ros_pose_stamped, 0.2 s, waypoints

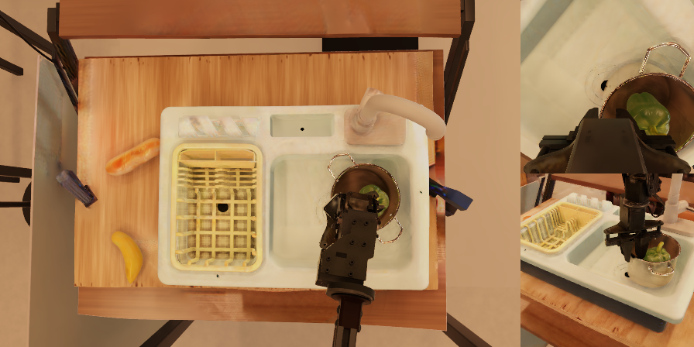R 325 -58 63, 0 0 -100, 71 -70 0, 18. Camera 348 4 769, 6 9 -99, 2 -100 -8
pose: {position: {x: 0.3250, y: -0.0575, z: 0.0626}, orientation: {x: 0.922, y: 0.387, z: 0.000, w: 0.002}}
gripper: {position: 0.0184}

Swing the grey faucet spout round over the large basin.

pose: {position: {x: 0.3392, y: -0.0763, z: 0.1208}, orientation: {x: 0.930, y: 0.360, z: 0.066, w: -0.014}}
gripper: {position: 0.0476}
